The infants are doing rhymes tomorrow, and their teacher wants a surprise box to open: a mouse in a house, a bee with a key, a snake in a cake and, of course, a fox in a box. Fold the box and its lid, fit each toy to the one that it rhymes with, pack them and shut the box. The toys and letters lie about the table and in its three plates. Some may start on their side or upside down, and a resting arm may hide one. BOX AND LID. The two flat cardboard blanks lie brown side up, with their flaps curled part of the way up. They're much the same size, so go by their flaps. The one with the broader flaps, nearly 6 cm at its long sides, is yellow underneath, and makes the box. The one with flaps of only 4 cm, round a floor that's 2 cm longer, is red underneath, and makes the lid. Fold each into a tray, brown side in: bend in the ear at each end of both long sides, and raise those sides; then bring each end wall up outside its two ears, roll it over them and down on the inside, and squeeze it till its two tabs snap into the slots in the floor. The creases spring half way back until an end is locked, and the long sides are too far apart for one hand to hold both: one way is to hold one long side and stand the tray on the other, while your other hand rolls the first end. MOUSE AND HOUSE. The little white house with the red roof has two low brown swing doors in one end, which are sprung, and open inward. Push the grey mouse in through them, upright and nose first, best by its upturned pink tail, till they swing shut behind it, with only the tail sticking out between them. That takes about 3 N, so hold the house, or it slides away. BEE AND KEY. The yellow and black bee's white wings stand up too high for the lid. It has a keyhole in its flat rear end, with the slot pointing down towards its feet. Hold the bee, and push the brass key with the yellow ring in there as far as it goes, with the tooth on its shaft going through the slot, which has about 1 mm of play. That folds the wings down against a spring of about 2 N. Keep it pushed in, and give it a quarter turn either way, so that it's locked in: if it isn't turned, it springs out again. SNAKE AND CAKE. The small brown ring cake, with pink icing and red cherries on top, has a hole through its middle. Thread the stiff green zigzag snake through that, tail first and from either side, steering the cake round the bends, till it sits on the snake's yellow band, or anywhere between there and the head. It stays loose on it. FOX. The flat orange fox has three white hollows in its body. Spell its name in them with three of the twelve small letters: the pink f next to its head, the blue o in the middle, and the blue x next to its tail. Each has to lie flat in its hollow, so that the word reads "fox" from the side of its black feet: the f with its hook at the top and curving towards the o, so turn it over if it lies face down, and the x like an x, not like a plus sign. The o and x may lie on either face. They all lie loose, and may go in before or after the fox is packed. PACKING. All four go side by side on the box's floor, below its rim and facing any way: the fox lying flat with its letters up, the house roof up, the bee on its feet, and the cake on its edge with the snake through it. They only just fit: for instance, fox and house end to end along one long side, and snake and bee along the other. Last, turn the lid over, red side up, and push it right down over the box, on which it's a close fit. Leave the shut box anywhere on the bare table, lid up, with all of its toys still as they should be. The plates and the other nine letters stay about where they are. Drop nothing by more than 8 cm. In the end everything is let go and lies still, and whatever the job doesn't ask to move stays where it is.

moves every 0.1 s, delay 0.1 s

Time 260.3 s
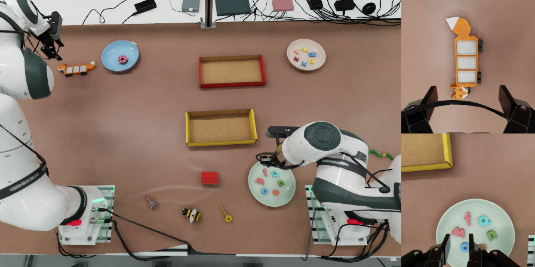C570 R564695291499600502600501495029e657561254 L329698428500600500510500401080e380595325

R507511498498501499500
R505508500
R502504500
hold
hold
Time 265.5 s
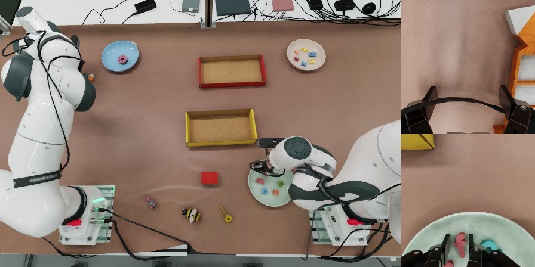C570 R566728291500600500600500499029e616563269 L329730429499600500509500400080e393623335

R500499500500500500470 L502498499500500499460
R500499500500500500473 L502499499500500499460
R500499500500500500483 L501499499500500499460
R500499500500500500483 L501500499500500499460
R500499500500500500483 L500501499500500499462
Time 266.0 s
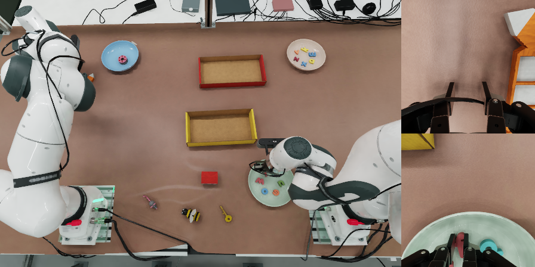C570 R566728291500600500600500499016e616563269 L330729429500600500509500400030e393622335

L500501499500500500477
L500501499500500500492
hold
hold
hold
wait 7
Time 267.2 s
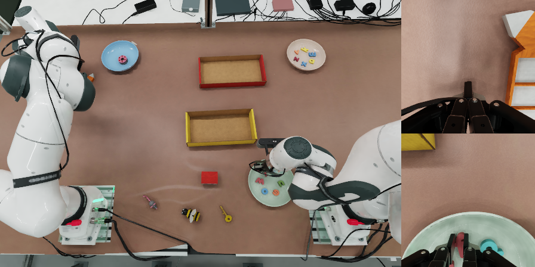C570 R566728291500600500600500499016e617563269 L330730428500600500509500400000e393622335

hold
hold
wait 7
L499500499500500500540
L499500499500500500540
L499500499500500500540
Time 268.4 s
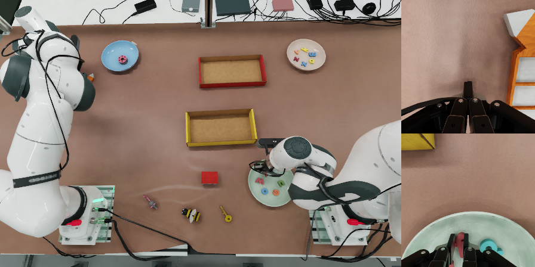C570 R566728291500600500600500499016e617563268 L330730428500600500509500400007e393622335

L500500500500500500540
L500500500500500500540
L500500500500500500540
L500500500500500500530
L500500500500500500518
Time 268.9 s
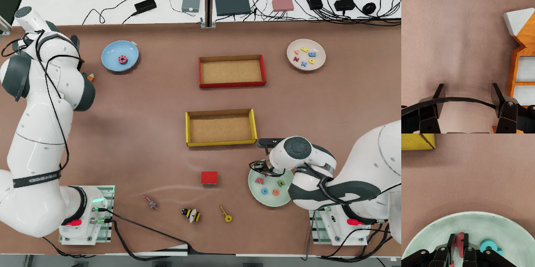C570 R566728291500600500600500499016e617563268 L330730428500600500509500400068e393622335

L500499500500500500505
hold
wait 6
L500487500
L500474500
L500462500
